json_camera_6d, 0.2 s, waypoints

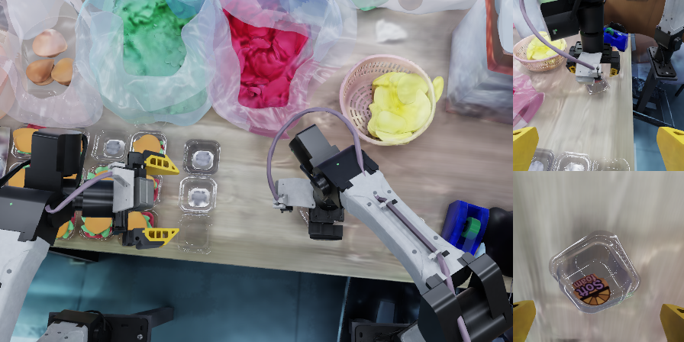R 133 68 886, 2 28 96, 4 -96 27, 93. L -136 47 706, 93 5 37, 5 96 -26, 90. Camera 953, 0 -25 -97
{"right": {"position": [0.133, 0.068, 0.886], "rotation": [-0.999, -0.037, 0.027, 0.043, -0.961, 0.275], "gripper": 0.093}, "left": {"position": [-0.136, 0.047, 0.706], "rotation": [0.374, -0.263, -0.889, 0.052, 0.963, -0.263], "gripper": 0.090}}

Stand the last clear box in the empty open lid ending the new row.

{"right": {"position": [0.131, 0.067, 0.877], "rotation": [-0.912, 0.400, -0.094, -0.411, -0.879, 0.241], "gripper": 0.094}, "left": {"position": [-0.137, 0.048, 0.707], "rotation": [0.376, -0.257, -0.890, 0.046, 0.965, -0.259], "gripper": 0.090}}
